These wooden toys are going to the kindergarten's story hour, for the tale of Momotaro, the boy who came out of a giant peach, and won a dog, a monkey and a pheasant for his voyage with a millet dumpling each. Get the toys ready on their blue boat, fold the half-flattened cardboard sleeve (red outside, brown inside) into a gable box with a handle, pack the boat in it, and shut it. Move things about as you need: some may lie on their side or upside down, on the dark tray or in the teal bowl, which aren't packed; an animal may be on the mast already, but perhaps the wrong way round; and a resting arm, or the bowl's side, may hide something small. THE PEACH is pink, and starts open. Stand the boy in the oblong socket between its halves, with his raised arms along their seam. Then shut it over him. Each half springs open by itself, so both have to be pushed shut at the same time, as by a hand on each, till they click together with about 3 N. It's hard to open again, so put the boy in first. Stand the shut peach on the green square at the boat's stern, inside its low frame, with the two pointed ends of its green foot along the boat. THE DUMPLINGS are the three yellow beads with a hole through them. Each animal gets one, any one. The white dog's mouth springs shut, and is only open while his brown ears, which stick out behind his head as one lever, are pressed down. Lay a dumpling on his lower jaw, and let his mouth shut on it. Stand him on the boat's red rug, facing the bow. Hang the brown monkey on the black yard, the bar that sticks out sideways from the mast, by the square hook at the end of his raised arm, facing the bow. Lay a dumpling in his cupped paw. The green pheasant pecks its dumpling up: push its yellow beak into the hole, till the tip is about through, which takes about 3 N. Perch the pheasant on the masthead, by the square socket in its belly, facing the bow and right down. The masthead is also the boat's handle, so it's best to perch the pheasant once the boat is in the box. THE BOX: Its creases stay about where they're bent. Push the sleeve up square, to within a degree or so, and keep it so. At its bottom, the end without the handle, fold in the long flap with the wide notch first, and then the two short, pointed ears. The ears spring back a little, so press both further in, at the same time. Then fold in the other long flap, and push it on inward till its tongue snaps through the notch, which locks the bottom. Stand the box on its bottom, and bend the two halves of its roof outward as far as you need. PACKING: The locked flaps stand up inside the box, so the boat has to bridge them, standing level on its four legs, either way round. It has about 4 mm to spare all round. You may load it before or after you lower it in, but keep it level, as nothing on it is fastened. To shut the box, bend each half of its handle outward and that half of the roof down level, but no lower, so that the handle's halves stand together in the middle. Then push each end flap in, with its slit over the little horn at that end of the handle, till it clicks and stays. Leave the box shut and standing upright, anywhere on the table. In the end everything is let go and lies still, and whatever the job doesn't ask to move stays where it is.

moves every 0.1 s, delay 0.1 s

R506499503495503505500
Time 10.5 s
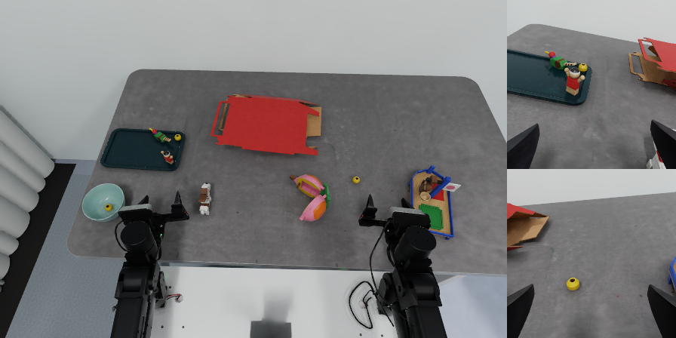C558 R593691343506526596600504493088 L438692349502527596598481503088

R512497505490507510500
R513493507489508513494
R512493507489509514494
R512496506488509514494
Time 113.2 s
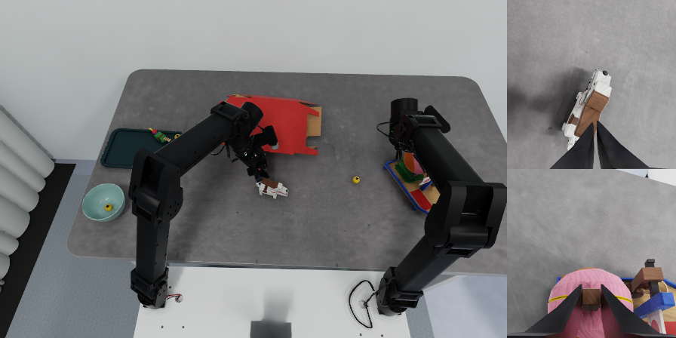C558 R625682379571566527539496408013 L511693366545588485516476404000

R500506501
R499503502
R499501502
R499500502
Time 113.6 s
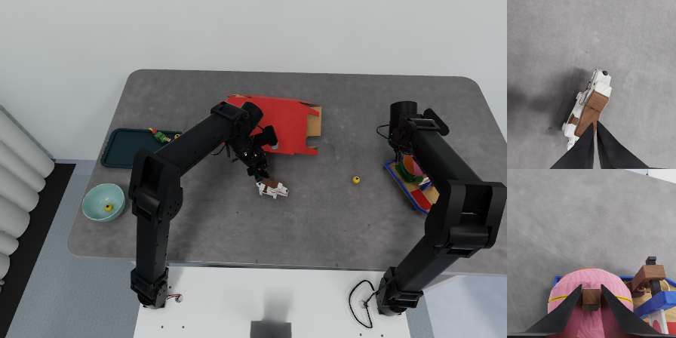C558 R625683379571565527538496408013 L511693366545588485516476404000

R498500501
R498500501
R498500501
R498500502
R498500502
R498500501
R498500501
R498500501
R498499502
R498499502
R498503502500498501490
R497506503501497502490
R497508502500497502490
R497508502500498502490
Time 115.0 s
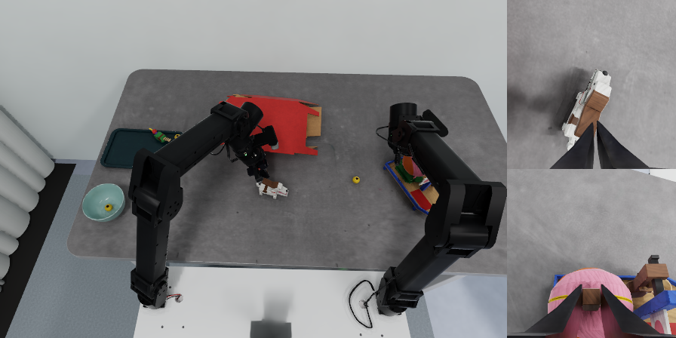C558 R625686379570566528540496409013 L511693366545588485516476404000

R498508501
R497509501499499502490
R500508498499499502490
R502508496499499503490
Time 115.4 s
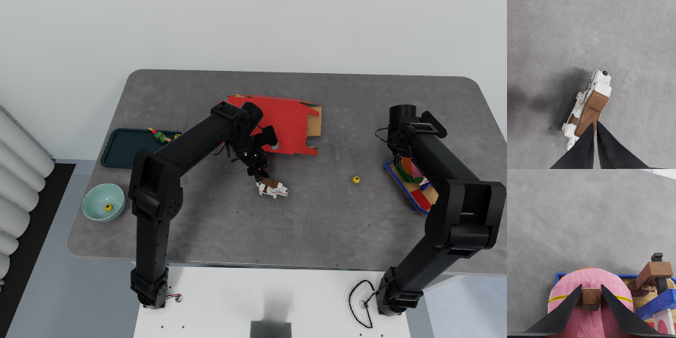C558 R625686379570565529541496409013 L511693366545588485516476404000

R498508495498498503490
R493508494498498503490
R490509498497498502490
R490509502496498502490
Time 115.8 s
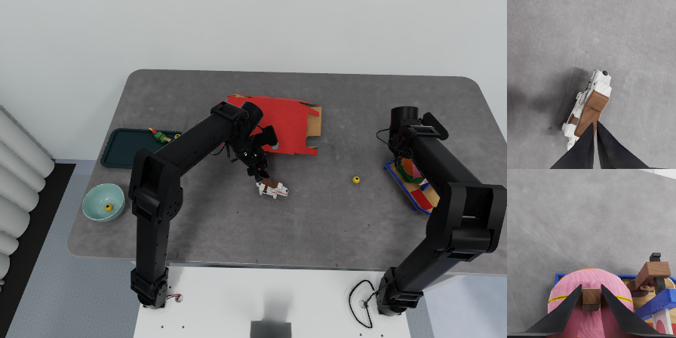C558 R625686378570565530541497409013 L511693366545588485516476404000

R491508505497499503490
R492508508498499504490
R497508507499499504490
R501508505499499504490
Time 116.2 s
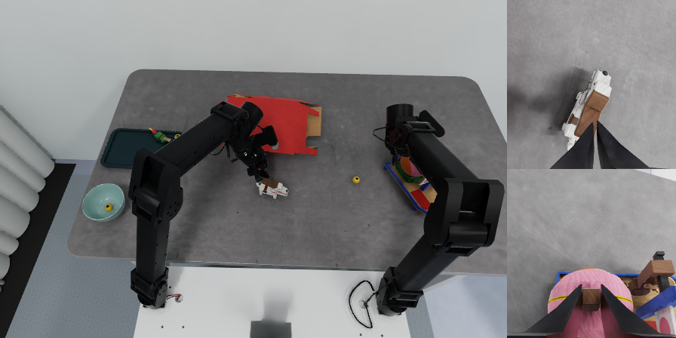C558 R624686380571565528540495409013 L511693366545588485516476404000

R501508504499498504490
R501508501499498503490
R501508497499498503490
R500508496499499503490
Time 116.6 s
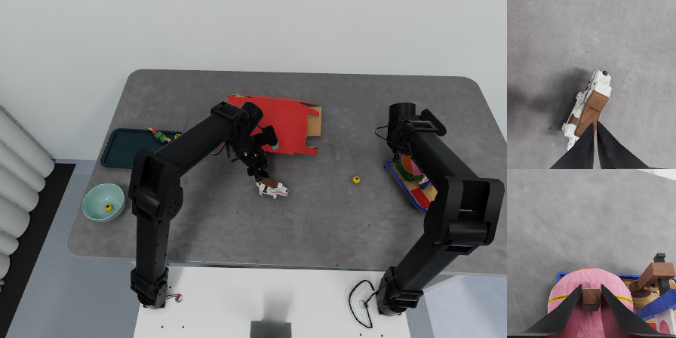C558 R625686380570565529541497409013 L511693366545588485516476404000

R497508496498499503490
R493508496498498503490
R493509496497498503490
R494509496497498503490
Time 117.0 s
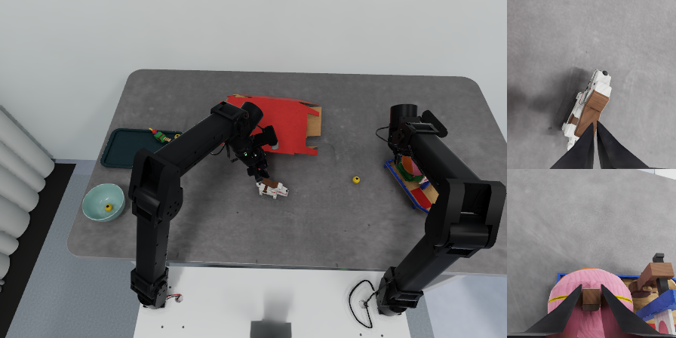C558 R625686380570565530541498409013 L511693366545588485516476404000

R494509497497499503490
R495509497497499503514
R495509497497498503512
R495509497497498503509
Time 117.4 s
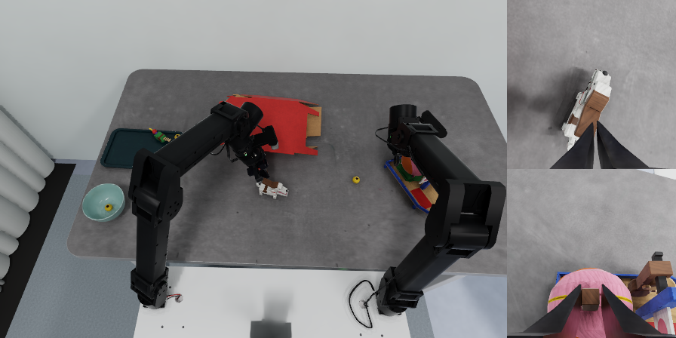C558 R625686380570565529541497409023 L511693366545588485516476404000

R495508498497498503500
R495507499497499503500
R495507498497499503500
R495509498497498503500
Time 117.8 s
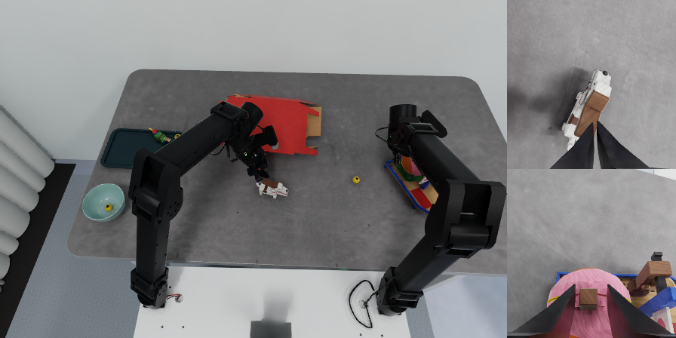C558 R625685380570565529540497409023 L511693366545588485516476404000

R495510497497498503500
R496510498497498503500
R496508499498498503500
R495508499498498503500
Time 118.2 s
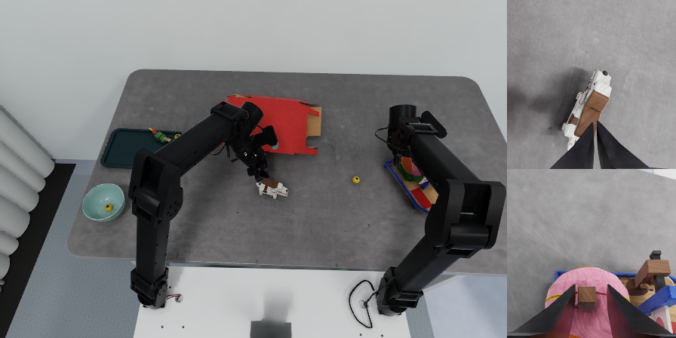C558 R625686379570565529540497409023 L511693366545588485516476404000

R495508499498498503500
R495508499498498503500
R495508499498498503500
R495507499497498503500
R495507499497498503500
